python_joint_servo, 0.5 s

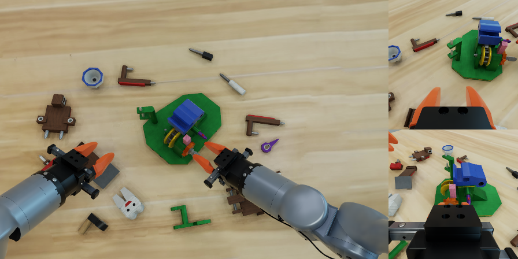R joints 56 113 -31 -49 -9 9, 299 -27 85, 58 61 -54, 69 -72 -6, 27. L joints -40 86 -32 -13 2 -1, 302 163 137, 59 -47 -66, -61 -79 0, 31. Camera 138 1 756, 30 -2 -95, -8 -100 0
right.servo_j([0.982, 1.971, -0.534, -0.859, -0.154, 0.162])
right.gripper.move(0.027)
left.servo_j([-0.695, 1.499, -0.561, -0.231, 0.042, -0.024])
left.gripper.move(0.031)

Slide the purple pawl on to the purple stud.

right.servo_j([0.817, 1.844, -0.649, -0.495, 0.083, 0.390])
right.gripper.move(0.032)
left.gripper.move(0.032)
